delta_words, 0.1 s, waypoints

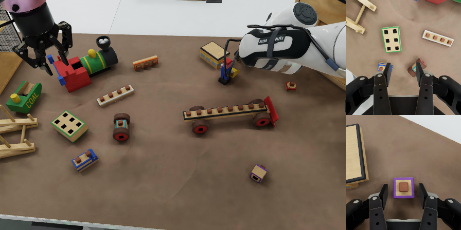R 243 678 802, -24 83 51, 91 1 43, 53. L -311 452 517, 0 100 -1, 67 1 74, 45. Camera 703, -3 79 61, 100 4 0

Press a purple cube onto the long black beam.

R left 2 down 1 away 4 tipaway 1 ccw 1 open 1 L left 1 tipaway 0 close 1
